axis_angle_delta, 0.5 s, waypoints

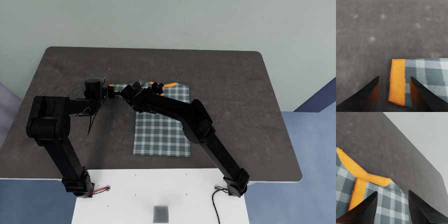R 456 13 94, 81 -44 -39, 0 -66 75, 36. L 484 285 44, 81 -2 -59, -3 -100 0, 35. Camera -98 -17 832, 49 -2 -87, -1 -100 1

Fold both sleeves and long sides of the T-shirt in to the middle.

right rotation: -0.13 0.99 -0.08 0.1; gripper: 3.6
left position: 3.4 -0.1 -2.9; rotation: -0.17 -0.10 -0.98 1.0; gripper: 3.6
